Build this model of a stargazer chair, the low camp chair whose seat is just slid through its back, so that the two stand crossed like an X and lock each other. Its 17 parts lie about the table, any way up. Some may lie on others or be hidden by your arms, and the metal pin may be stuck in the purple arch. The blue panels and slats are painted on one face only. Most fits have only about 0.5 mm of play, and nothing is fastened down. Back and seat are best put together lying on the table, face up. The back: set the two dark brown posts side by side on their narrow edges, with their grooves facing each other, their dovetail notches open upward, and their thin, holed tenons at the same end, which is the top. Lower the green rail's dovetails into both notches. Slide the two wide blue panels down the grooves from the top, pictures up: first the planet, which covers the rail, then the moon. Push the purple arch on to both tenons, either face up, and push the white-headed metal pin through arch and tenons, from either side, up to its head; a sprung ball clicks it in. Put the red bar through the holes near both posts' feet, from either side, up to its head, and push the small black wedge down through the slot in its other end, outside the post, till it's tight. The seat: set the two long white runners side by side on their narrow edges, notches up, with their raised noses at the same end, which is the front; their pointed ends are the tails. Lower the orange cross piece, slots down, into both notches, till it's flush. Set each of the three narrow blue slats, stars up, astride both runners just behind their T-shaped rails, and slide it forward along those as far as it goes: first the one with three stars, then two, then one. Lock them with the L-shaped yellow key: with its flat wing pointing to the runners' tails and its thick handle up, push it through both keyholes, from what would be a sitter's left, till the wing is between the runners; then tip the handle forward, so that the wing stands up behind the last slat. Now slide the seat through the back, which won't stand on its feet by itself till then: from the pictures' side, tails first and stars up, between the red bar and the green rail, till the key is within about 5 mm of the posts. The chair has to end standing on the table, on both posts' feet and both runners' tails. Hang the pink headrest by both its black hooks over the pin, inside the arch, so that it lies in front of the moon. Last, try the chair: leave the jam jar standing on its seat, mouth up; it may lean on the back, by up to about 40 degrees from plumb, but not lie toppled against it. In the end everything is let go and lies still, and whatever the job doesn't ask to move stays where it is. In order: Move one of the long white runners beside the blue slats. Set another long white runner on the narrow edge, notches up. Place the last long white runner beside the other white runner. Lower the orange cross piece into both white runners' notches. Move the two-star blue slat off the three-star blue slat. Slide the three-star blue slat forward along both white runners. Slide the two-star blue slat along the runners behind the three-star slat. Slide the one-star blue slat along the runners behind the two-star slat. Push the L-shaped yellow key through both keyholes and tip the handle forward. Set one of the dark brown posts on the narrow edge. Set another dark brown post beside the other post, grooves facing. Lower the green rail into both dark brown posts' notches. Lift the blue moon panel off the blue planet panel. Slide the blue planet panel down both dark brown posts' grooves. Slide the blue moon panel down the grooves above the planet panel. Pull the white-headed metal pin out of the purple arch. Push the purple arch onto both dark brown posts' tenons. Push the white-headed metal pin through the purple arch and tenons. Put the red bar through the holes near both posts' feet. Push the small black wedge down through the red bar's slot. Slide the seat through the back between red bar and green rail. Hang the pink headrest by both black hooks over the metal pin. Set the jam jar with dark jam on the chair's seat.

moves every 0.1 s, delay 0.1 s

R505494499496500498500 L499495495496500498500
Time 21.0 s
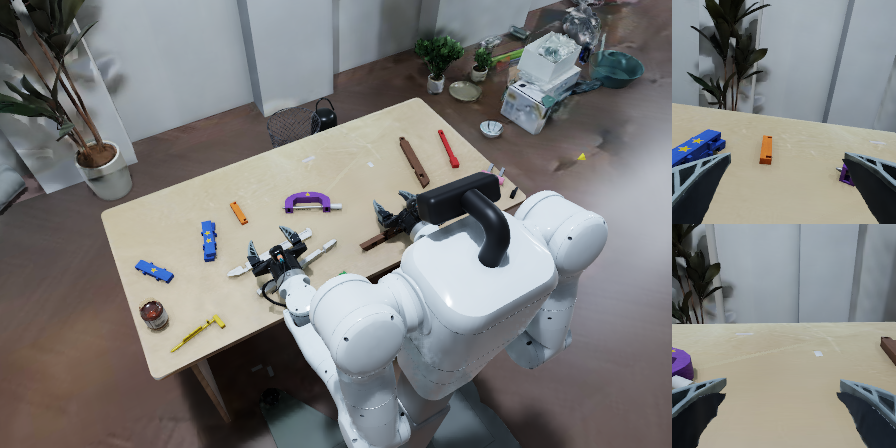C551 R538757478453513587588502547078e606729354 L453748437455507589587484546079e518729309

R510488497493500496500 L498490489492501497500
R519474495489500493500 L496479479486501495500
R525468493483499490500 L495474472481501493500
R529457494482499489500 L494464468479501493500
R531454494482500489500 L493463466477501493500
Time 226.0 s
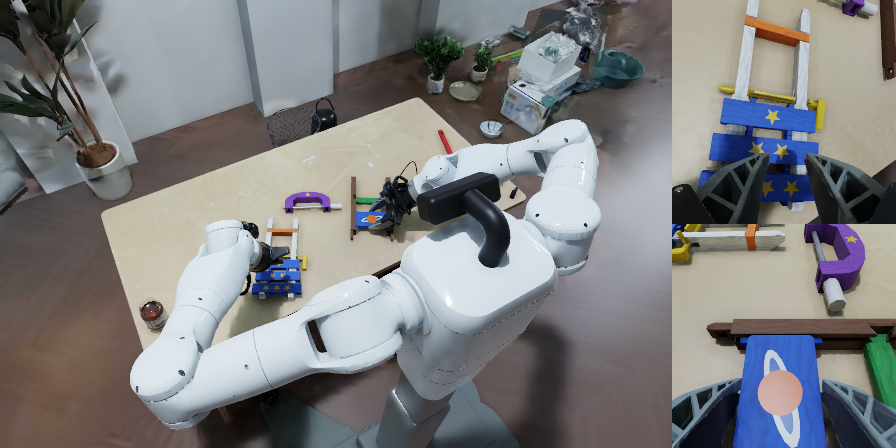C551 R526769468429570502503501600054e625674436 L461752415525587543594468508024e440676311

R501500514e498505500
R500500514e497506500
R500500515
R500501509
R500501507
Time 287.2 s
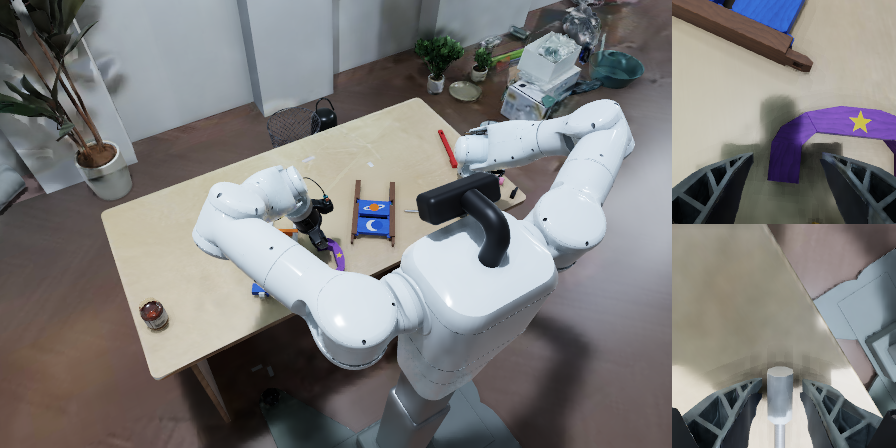C551 R594773475504600500493500400027e635658432 L492765444533594512542497409061e453659375

L504489496496481503500
L507492494496480503500e490508487
L508493493497478503500e489513486
L511494491497477502500
L510495490497476502500
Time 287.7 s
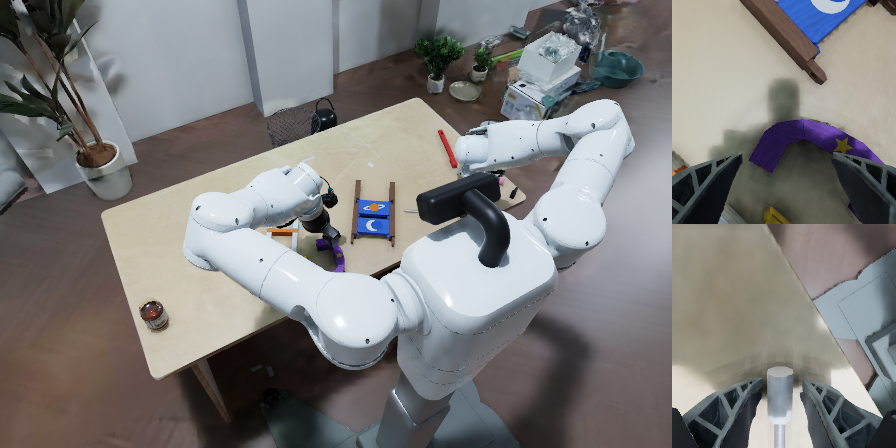C551 R594773475504600500493500400027e635658432 L494760441521596516575495434063e449660370

L512496491498475502500
L512497489498474502500
L513497488499472502500e501501501
L512497489500471502500e503495505
L510497489501473504500
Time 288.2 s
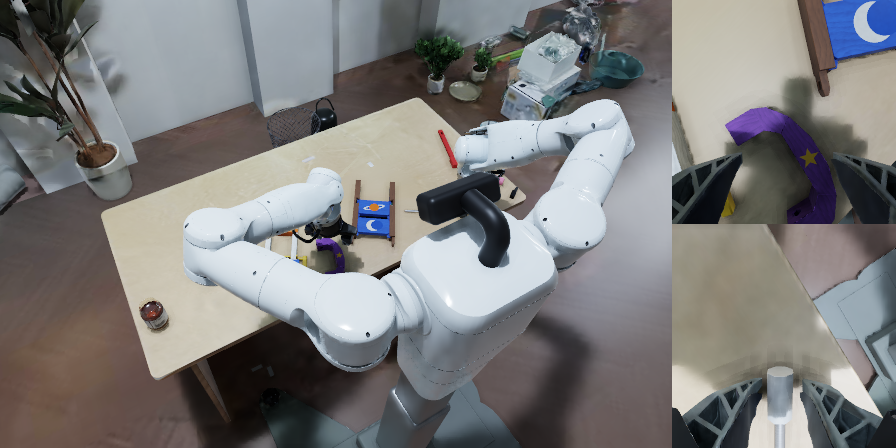C551 R594773475504600500493500400027e635658432 L499758436507597521598497482063e447665367

L511498490502474503500
L511502491501479501500
L509505492501482501500
L506508495502487501500e503516503
L506510497501492500500e503516501
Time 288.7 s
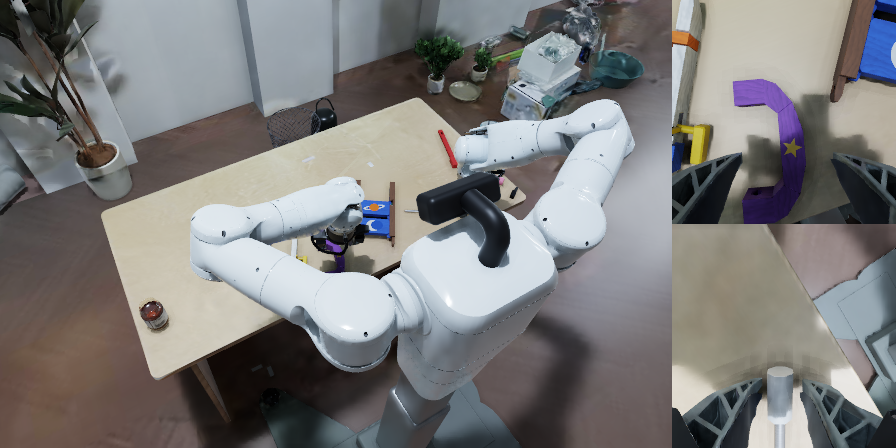C551 R594773475504600500493500400027e635658432 L502759432495597525598500520063e449667370

L503507498500495500500
L501502499
hold
hold
hold
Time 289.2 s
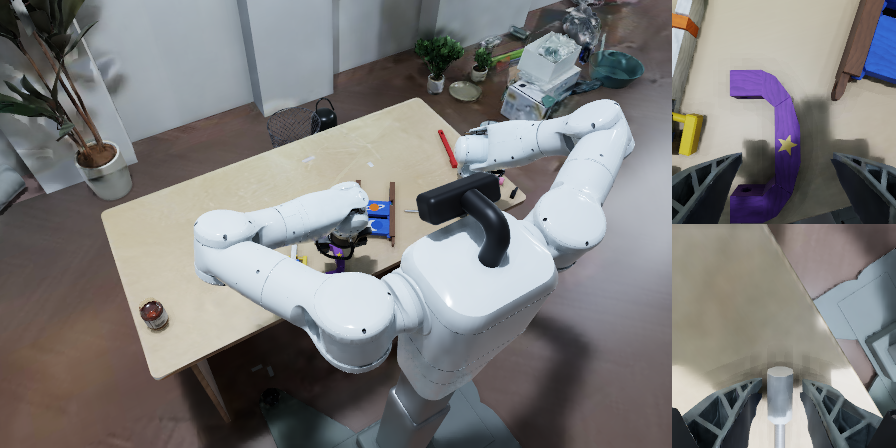C551 R594773475504600500493500400027e635658432 L503761432494597525597500524063e450671370

L500509502500500500482
L500516502500500500482
L499518501500500500490
L499513501
L499511501
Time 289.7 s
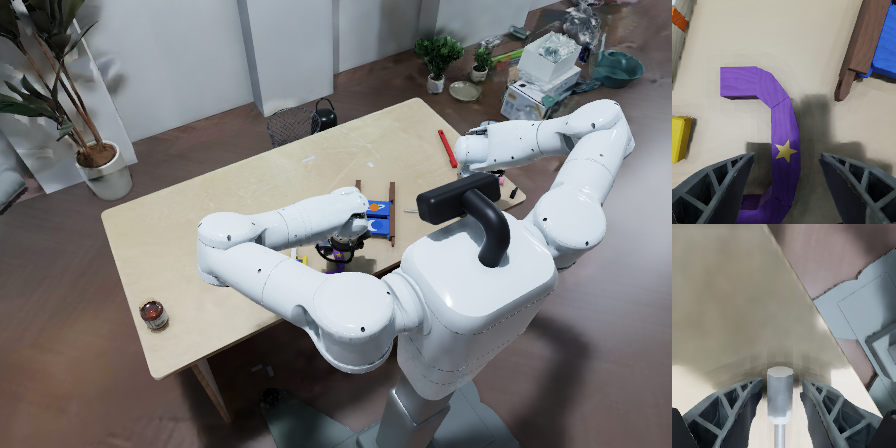C551 R594773475504600500493500400027e635658432 L503766432494597525597500524045e451673371

L499510502
L499509501
L499508501
L499508502
L499508502e501509498
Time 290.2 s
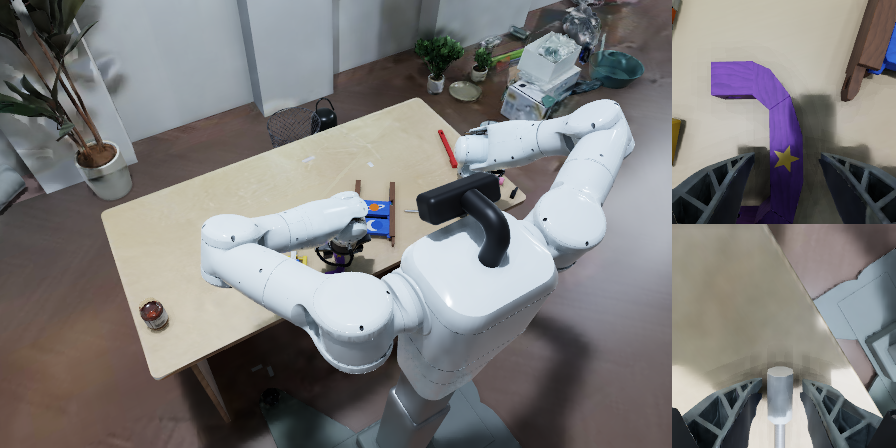C551 R594773475504600500493500400027e635658432 L503770433494597525597499524045e451675371

L499507501e501508498
L499504500500500500460
L498501501500500500460
L498501500500500500470
L498501500500500500478
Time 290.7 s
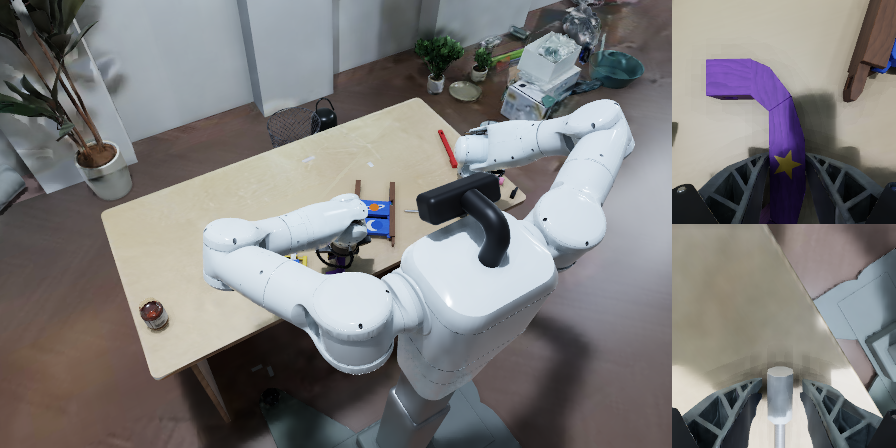C551 R594773475504600500493500400027e635657431 L503772433495597525597499524023e452676371

L498501500500500500478
L498501500500500500478
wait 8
R498491500500503500500 L499491500499503501490
R496482501500505500500 L499482500499505501490
R485477504501511501524 L500470502498513501490
R477476506501517501524 L501465501497521501490
R466484509502521502514 L503462503498526501490e494481495
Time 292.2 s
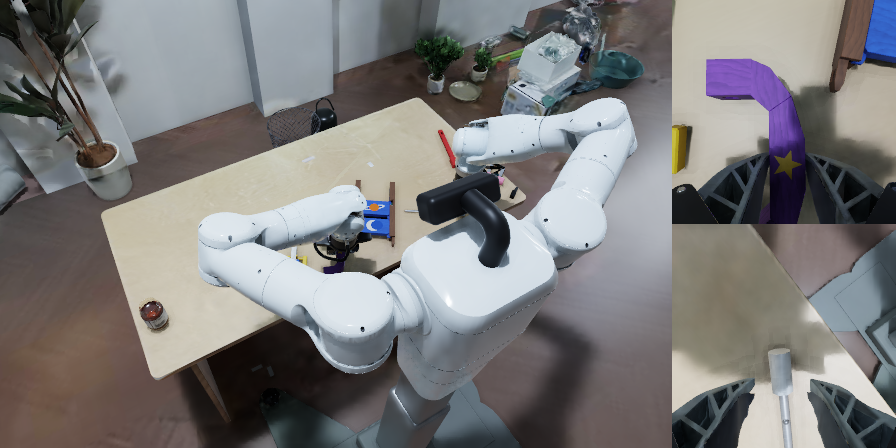C551 R588764477504600500471501404050e633657433 L504761432499598520600501499023e450670370

R459494510502524502500 L504462502497529501490e495482496
R459501509500526501500e468502517 L508464501497529500490
R459502510500526501500e461496518 L510465500499529500490
R460500513501528499500e460497516 L519473496499530500490
R457500514502529499500e458500515 L526480494499530500490e514452516
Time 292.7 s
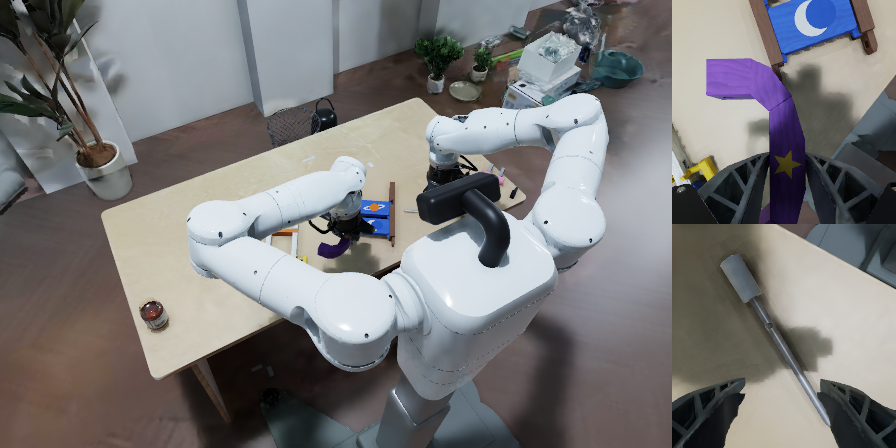C551 R569763481502600500435501424051e621658438 L510746431509599514587499451023e450662371

R456501512501529500500e455500513 L527496493499531500490
R457501512501529500500e454500510 L522507494501531501490
R465502512501525499500 L518518493499526499490
R471502510501520500500 L514522494499523498490e515491514
R472503508500519500500 L508525497500522498490e517486515
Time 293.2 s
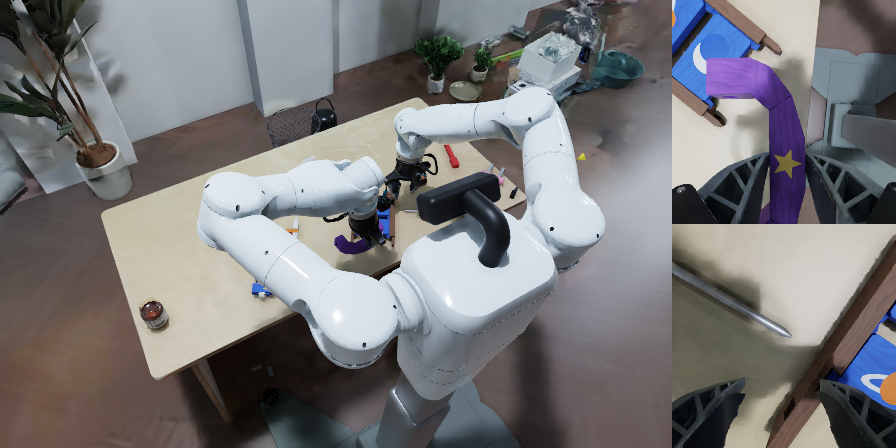C551 R549763487501600501407501463051e601659442 L523750427518598507551497414023e456653378

R471502508500519500500 L502525498501522500490
R470504507501519501500 L500525499501522499490
R472506506500519501500 L501525499501522498490
R477509503500516500500 L500523501501519498490
R482510502500513500500 L500521501501516498490
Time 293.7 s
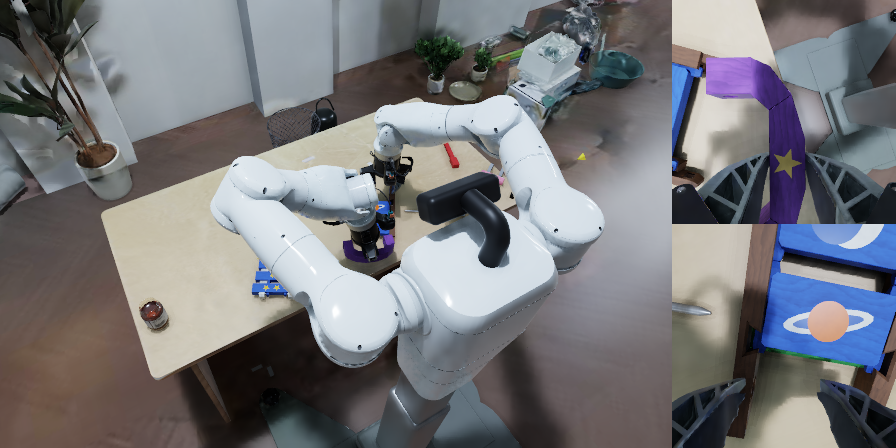C551 R534765490500600501400500498051e587664442 L525763427524597501509498400023e463652384

R487513497500510500500 L500519502501515498490
R490515496500509500500 L501518502501514498490
R495517493499505500500 L501516507501509499490e506515506
R498517493 L500515511501505500490e506516506
R500511495 L502508508
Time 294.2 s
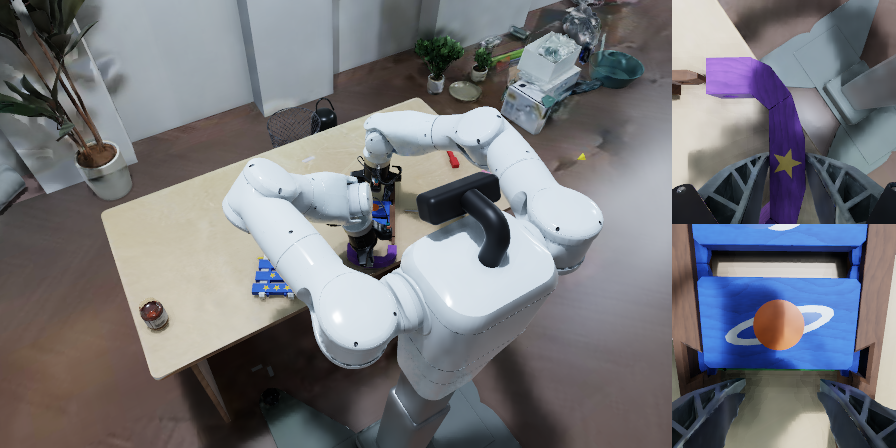C551 R530771488500600500400499509051e582669441 L525771430526596498492500400023e466656387

R501504498 L501502503
hold
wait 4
L500500502
L500500503499500500490
L500500504
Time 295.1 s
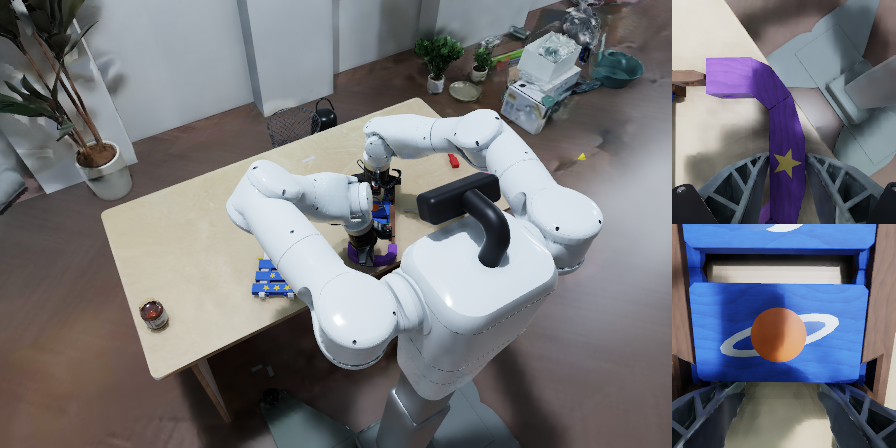C551 R530772488500600500400500509051e582670441 L525771431526596498491500400023e468657388

L501501505
L501501504
L501500503
L501500503
L501500503
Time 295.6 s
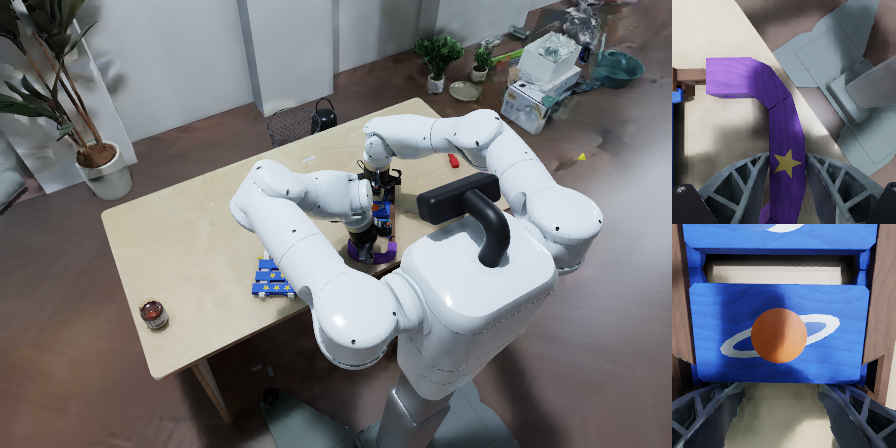C551 R530772488500600500400500509051e582670441 L526772433526596497491500400023e469658389

L501500504
L501500506
L501501506
L501500507
L501500507
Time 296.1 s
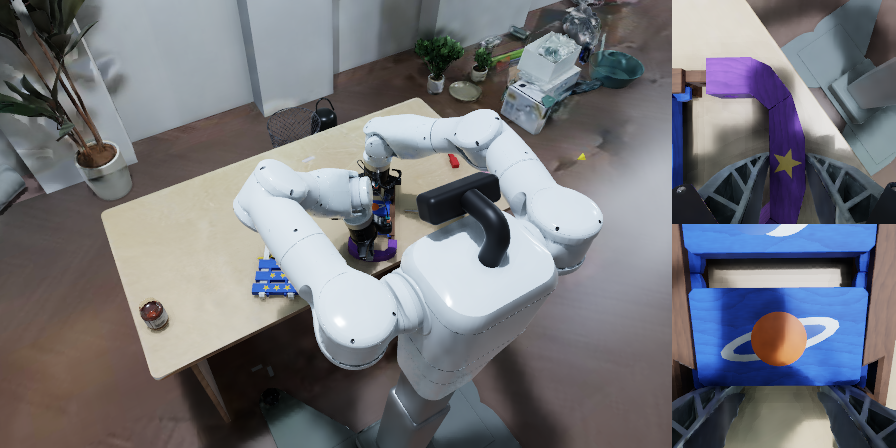C551 R530772488500600500400500509051e582670441 L526772435526596497491500400023e470659390

L501500506
L501500505
L501500504
L501500503
L501500503
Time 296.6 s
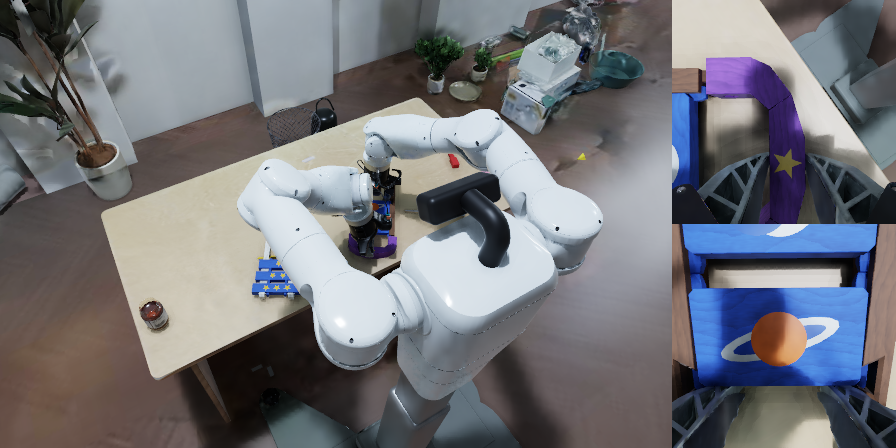C551 R530772488500600500400500509051e582670441 L526772438526596497491500400023e472659391

L501500503
L501500503
L501501503
L501501504
L500500504
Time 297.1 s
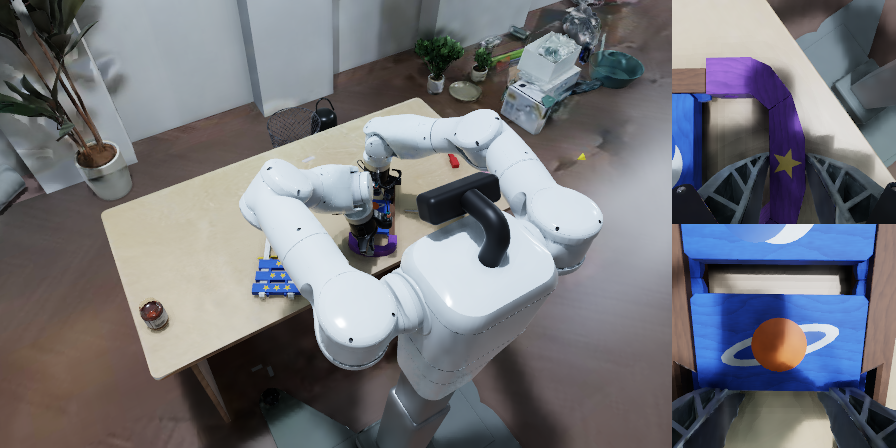C551 R530772488500600500400500509051e582670441 L526772439526596497491499400023e472660391

L500500503
L500501502
L500501502
L500500500
hold
hold
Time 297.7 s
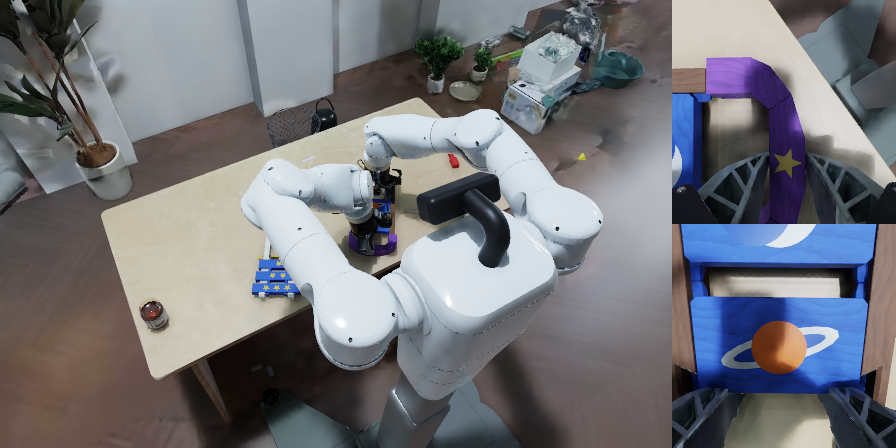C551 R530772488500600500400500509051e582670441 L526772440526596497491499400023e473660392

hold
hold
L500500500500500500514
L500500500500500500509
L500500500500500500507
hold
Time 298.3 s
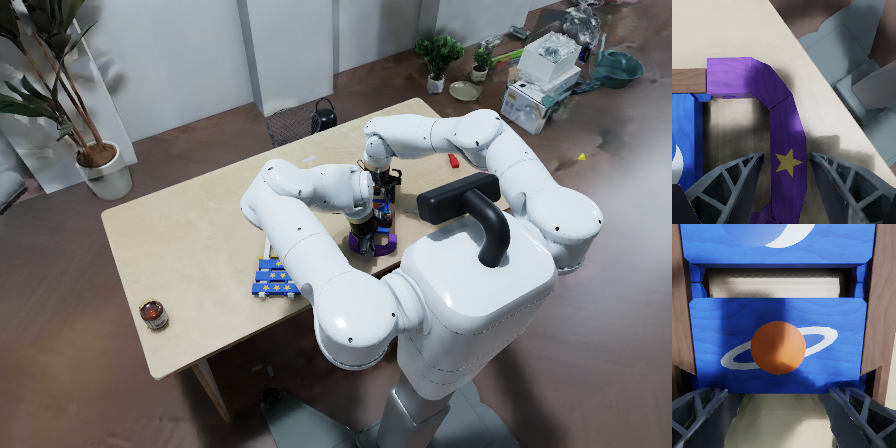C551 R530772488500600500400500509051e582669441 L526772440526596497491500400032e473660391

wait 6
R501494502500502501500
R503488504500503502500
R505481509501505502505
R506477511501506503505
R514481506501510506500
